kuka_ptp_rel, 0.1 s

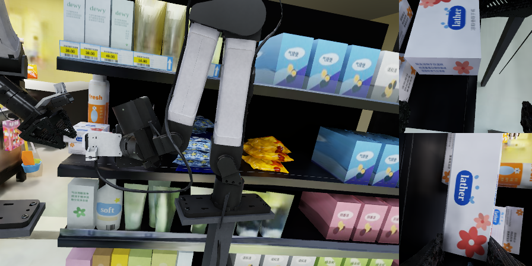R joints 71 92 11 54 49 -67, 218 0 70, 91 30 -29, 29 7 96, 35. L joints 8 100 55 -60 49 110, 244 133 72, -8 -77 -63, -99 10 1, 94. Camera -415 -3 282, 92 -32 -24, -29 -95 14

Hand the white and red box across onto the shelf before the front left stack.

R: PTP_REL {A1 0.71, A2 0.39, A3 0.71, A4 -0.59, A5 0.28, A6 0.46}
R: GRIP(25.0)
L: PTP_REL {A1 0.10, A2 -0.03, A3 -0.02, A4 -0.12, A5 0.13, A6 0.02}
